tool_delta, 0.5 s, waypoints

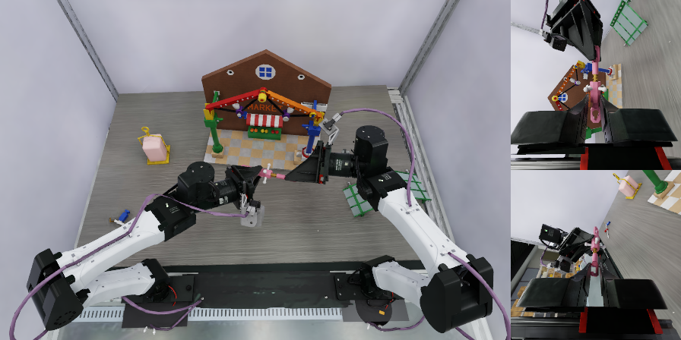R 76 692 384, -96 16 21, 24 87 43, 16. L -7 704 396, 88 24 40, -3 89 -46, 20. Camera 966, -2 87 50, 100 2 0

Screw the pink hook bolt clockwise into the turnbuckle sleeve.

R499498501496499469484 L499500500500499500480
